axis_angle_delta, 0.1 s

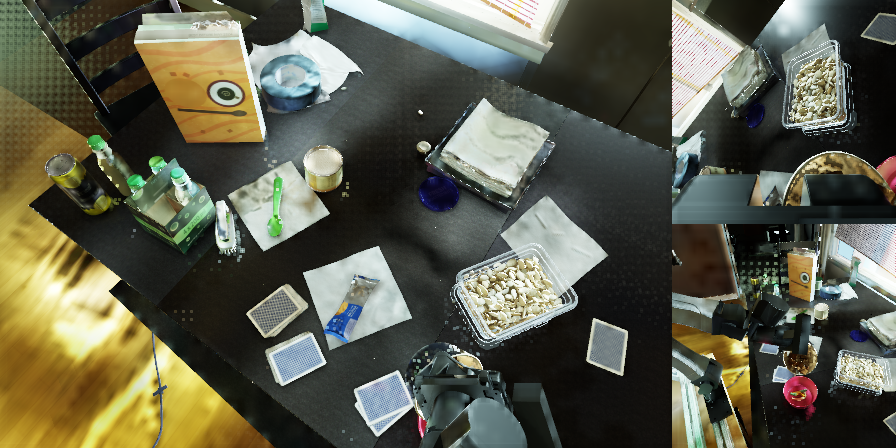R 310 -86 205, 84 -17 -51, -51 -55 -66, 4. Camera 148 1 805, 46 17 -87, 31 -95 -1

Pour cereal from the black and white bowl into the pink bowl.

position: 0.0 -0.4 -0.8; rotation: 0.68 -0.69 0.26 9.8; gripper: 0.0
